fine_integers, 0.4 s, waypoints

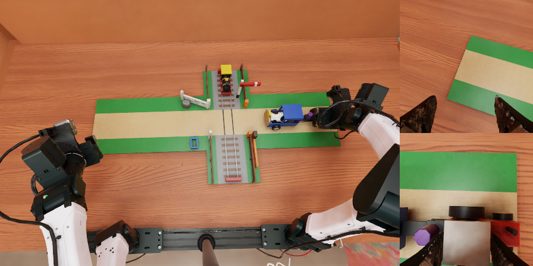R 378 -398 56, 47 1 -88, 1 -100 -1, 44. L 271 364 159, 71 20 -67, 30 -95 4, 63. Camera 61 35 795, 34 -1 -94, -3 -100 0
37769,-39792,5575,-30365,-39,-7510,4366,27078,36367,15906,-27576,-4484,-12314,6312

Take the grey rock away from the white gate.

32571,-38436,12473,-30257,1146,-9937,4300,32790,26834,13672,-30010,-1318,-10164,6404
